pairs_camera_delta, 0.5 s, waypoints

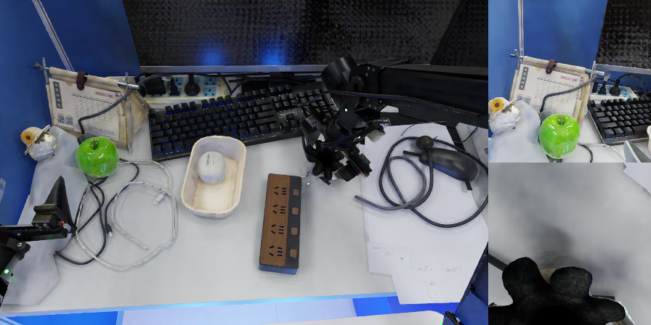R 164 -7 707, -13 45 88, 56 77 -31, 75. L -306 35 487, 1 -79 62, 99 -6 -9, 87. Camera 602, 0 -60 -80

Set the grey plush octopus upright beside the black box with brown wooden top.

R: position x=-27 y=-40 z=-86 rotation rx=+27.4 ry=-9.3 rz=-14.8 grip=-40 | L: position x=+74 y=-33 z=+6 rotation rx=-26.3 ry=+21.4 rz=-3.1
